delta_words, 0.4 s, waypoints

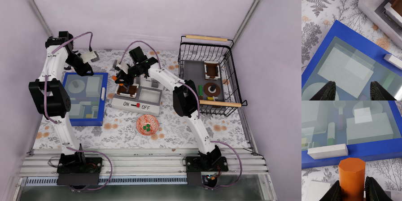R -146 796 578, -81 59 -5, 4 13 99, 21. L -287 755 604, 35 91 24, 55 1 -84, 35. Camera 937, 3 87 50, 100 -4 0

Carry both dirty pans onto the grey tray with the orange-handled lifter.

R right 10 up 69 near 5 tipnear 1 cw 1 tipright 1 close 10 L tipaway 0 close 2
